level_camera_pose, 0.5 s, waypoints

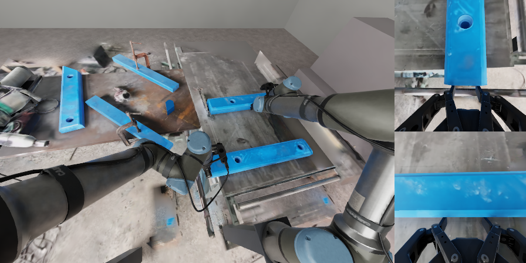R 484 689 668, -8 94 34, 97 0 24, 88. L 113 679 229, 25 97 6, 23 0 -97, 55. Camera 705, 8 84 54, 100 -9 0
R621672417492594534597500524088 L528670307525597506523500403055

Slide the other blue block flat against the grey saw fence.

R619672424491593536597500524088 L533670308525597506523500403055
